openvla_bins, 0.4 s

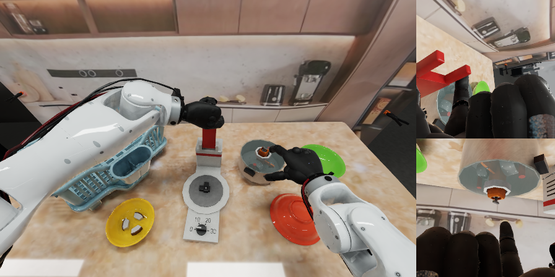R 211 91 548, -48 29 83, -29 84 -46, 75, tips -34 -109 192, -26 -193 192, -10 -141 106, 3 -138 95, 18 -131 88. L 3 -87 575, 7 -13 99, 100 6 -6, 62, tips -24 117 187, -19 194 186, -14 141 92, 4 140 85, 17 139 82. Camera 615, 0 -70 -71

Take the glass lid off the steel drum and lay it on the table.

132 109 143 108 141 94 204 128 128 128 128 128 128 128 128 128 128 128 128 128 128 128 119 138 85 120 128 123 178 128 128 128 128 128 128 128 128 128 128 128 128 128 128 128
